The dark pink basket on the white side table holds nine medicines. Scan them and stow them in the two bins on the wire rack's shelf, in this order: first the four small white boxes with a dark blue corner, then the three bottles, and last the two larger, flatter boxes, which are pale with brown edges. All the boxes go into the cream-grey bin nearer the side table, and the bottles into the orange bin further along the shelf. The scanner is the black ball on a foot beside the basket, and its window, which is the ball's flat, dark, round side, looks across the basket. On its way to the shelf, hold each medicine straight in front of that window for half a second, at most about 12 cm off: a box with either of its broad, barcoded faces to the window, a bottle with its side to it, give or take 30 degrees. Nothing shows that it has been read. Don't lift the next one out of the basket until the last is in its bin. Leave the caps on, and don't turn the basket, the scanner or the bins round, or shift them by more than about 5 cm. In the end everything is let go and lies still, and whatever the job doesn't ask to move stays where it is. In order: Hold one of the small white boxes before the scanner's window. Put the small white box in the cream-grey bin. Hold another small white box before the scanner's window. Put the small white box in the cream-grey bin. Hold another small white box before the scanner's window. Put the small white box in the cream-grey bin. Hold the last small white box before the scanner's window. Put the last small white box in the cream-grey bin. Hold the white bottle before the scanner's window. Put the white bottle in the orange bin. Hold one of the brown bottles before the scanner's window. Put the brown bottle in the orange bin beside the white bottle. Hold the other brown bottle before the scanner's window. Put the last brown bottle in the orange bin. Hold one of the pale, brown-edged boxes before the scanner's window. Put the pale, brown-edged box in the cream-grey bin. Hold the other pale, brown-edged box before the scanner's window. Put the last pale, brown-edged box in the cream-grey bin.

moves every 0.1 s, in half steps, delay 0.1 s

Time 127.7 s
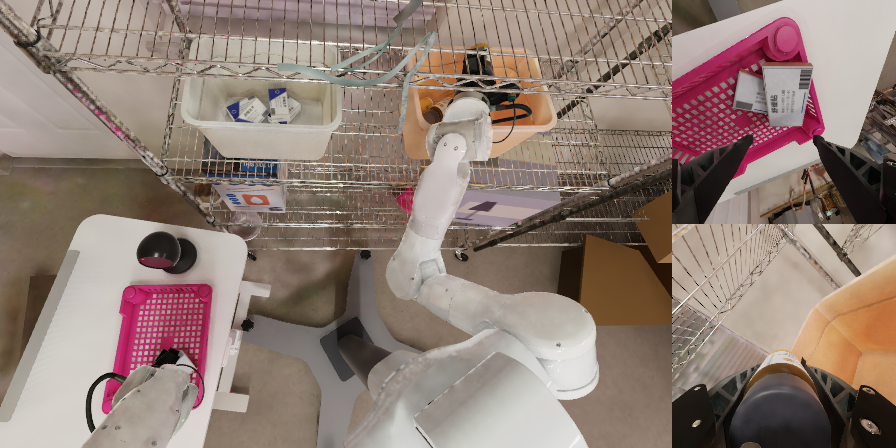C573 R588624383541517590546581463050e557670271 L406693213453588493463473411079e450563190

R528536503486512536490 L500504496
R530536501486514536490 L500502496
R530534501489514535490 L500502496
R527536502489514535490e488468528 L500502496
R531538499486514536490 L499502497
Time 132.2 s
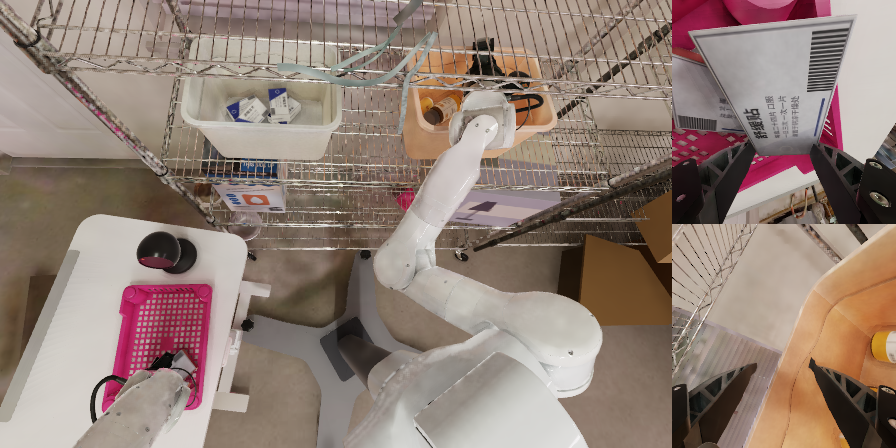C573 R590627390528524593540585466072e549662274 L396711209452588495462474411059e439579192

hold
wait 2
R496494500501498494500 L499488502
R491488499504496489500 L499478502
R482478499511490478500 L498456503505502496490
R478470498516488470500 L499440502507504492490
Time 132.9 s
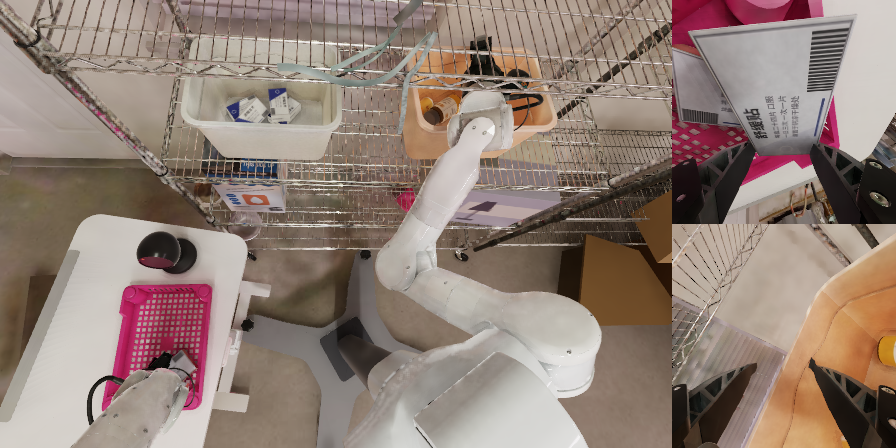C573 R588624390526518595549582471072e552665273 L397707210453588496461475411059e442574189

R475466495518488466500e553544485 L488426505514510485490
R473464491519488465500e558542485 L484426507520516475490
R472462481519492465500 L473424507524516472490
R474462473519494465500 L469426509525516470490
R473458463520498466500 L464426521527506467490
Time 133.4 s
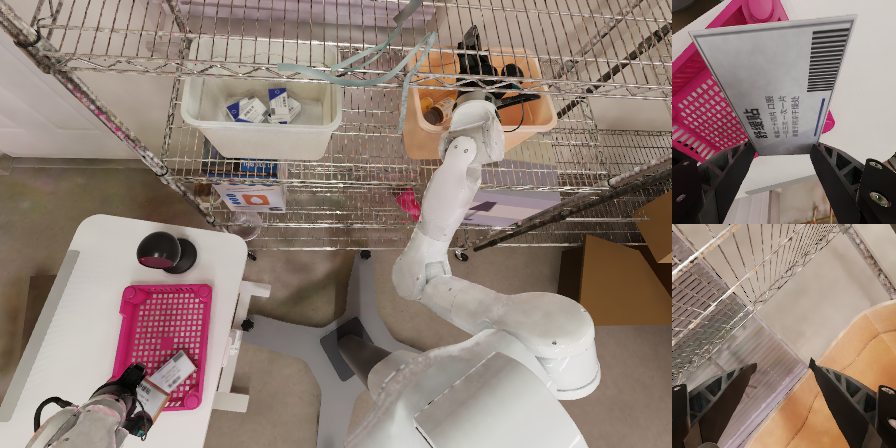C573 R582616387520497598572568488072e563674269 L395692212474595514447498415059e449564181

R478458455523502465500 L461426535527496467490
R471458439525502466500 L462438552519480476490e491508511
R474460426524506468500 L466450566509466485490
R470466410525508473500 L479472567502460492490
R468472402528508477500 L486484564501460498490
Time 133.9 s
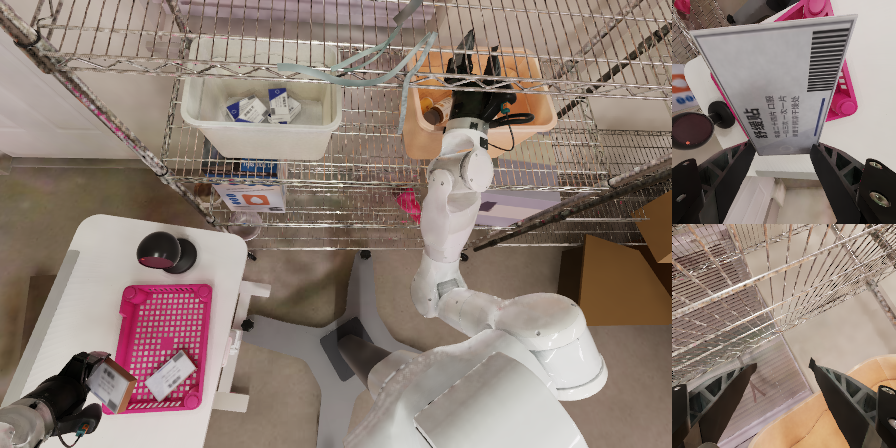C573 R576605372518470594589545497072e576681259 L388677224492596528465523409059e449564181

R461486398525504482500 L494498569508460502490
R455496399523500485500 L499504576515460506490
R444510406519492491500 L508512572525470508490
R435520413517484494500 L512516570534480513490
R426534424515476498500 L514520559541488513490
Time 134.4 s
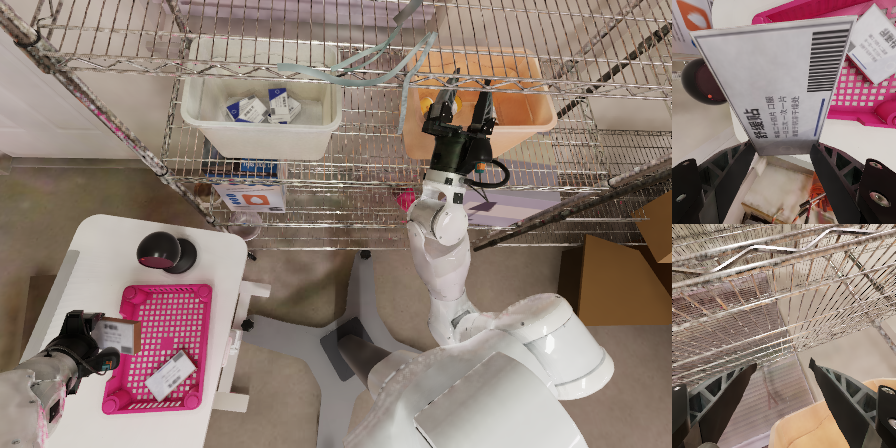C573 R564604347512449585594533506072e588686240 L385677242476590537494537407059e450563189

R417542432513468498500 L517518554544496512490
R410552444507462500500 L516518544545502515490
R406556454504458500500e540490461 L516518540544506517490
R406560463503456499515 L517522534543508514490
R408560467500454500515 L516520532543508514490
